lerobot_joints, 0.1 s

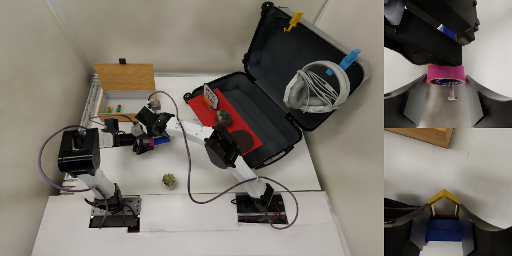R joints 58 138 119 -39 24 37, 343 150 61, 61 18 -77, 25 -97 -3, 43. L joints 6 98 35 0 70 57, 290 184 41, 25 -92 -31, -95 -29 8, 56. Camera -180 5 950, 52 -2 -86, -2 -100 2
{"right_j1.pos": 57.9, "right_j2.pos": 137.8, "right_j3.pos": 118.7, "right_j4.pos": -39.5, "right_j5.pos": 24.4, "right_j6.pos": 37.1, "right_grip.pos": 50, "left_j1.pos": 5.9, "left_j2.pos": 98.4, "left_j3.pos": 34.9, "left_j4.pos": -0.2, "left_j5.pos": 69.5, "left_j6.pos": 56.9, "left_grip.pos": 64}

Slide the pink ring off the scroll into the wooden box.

{"right_j1.pos": 57.9, "right_j2.pos": 137.7, "right_j3.pos": 118.3, "right_j4.pos": -39.3, "right_j5.pos": 24.4, "right_j6.pos": 37.2, "right_grip.pos": 0, "left_j1.pos": 10.1, "left_j2.pos": 99.4, "left_j3.pos": 37.9, "left_j4.pos": -13.4, "left_j5.pos": 71.0, "left_j6.pos": 68.8, "left_grip.pos": 18}
